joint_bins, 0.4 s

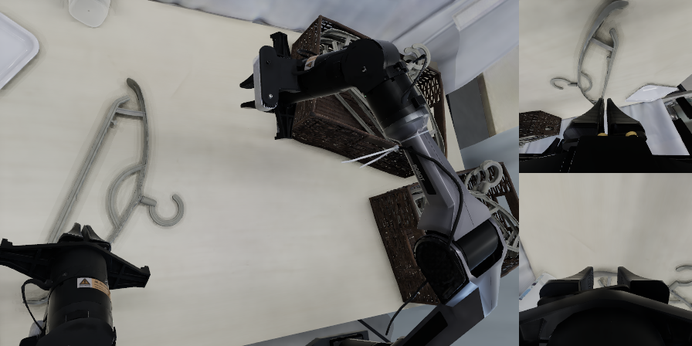R joints 20 123 -115 16 67 -80, 459 -63 168, 20 33 -92, -97 -7 -24, 29. L joints -48 68 -29 47 38 115, 235 185 129, 61 -2 -80, 23 96 16, 7. Camera 162 206 684, 26 -45 -85, -8 -89 45

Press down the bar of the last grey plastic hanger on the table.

169 142 124 129 126 68 77 144 173 138 186 103 99 17
